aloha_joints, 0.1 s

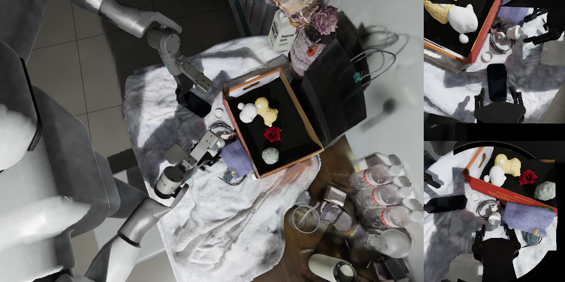R joints -14 6 -34 -107 6 45 -11, 365 18 47, 64 35 -68, 45 -89 -2, 54. L joints -76 64 106 -106 -58 44 -18, 373 219 77, 15 -28 -95, -87 -50 1, 72. Camera 267 -220 969, 11 27 -96, 92 -39 0
[-1.331, 1.123, 1.855, -1.844, -1.004, 0.769, -0.321, 0.99, -0.243, 0.110, -0.593, -1.863, 0.110, 0.784, -0.185, 0.75]

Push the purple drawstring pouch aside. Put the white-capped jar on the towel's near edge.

[-1.287, 1.078, 1.864, -1.794, -1.009, 0.738, -0.290, 1.00, -0.189, 0.102, -0.608, -1.788, 0.146, 0.755, -0.200, 0.74]
